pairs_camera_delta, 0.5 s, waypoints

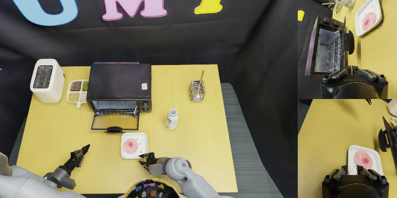R -48 312 1241, -57 5 82, -3 -100 4, 25. L -310 242 1226, 43 -51 75, 2 83 55, 3. Camera 1319, -1 -44 -90

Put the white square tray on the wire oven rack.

R: position x=-15 y=+10 z=+31 rotation rx=-0.3 ry=+0.1 rz=+0.3 grip=-1 | L: position x=-3 y=+3 z=+0 rotation rx=-0.4 ry=-0.2 rz=+0.2 grip=+1
